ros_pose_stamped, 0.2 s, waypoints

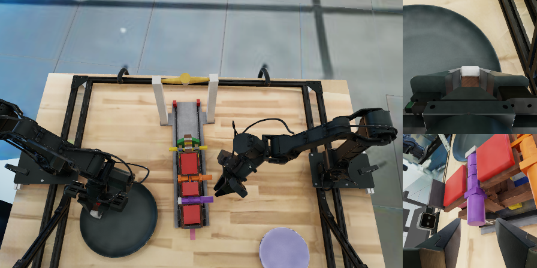R -93 -69 113, -55 69 -47, 69 5 -72, 31. L -153 322 46, -54 20 -82, 27 96 6, 26. Camera -307 -1 1037, 40 -1 -92, 1 -100 2
right_pose: {position: {x: -0.0926, y: -0.0692, z: 0.1131}, orientation: {x: -0.688, y: -0.514, z: 0.015, w: 0.513}}
right_gripper: {position: 0.0306}
left_pose: {position: {x: -0.1531, y: 0.3222, z: 0.0456}, orientation: {x: -0.118, y: -0.946, z: -0.071, w: 0.294}}
left_gripper: {position: 0.0263}

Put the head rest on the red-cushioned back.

right_gripper: {position: 0.0311}
left_pose: {position: {x: -0.1531, y: 0.3219, z: 0.0455}, orientation: {x: -0.118, y: -0.946, z: -0.071, w: 0.294}}
left_gripper: {position: 0.0000}
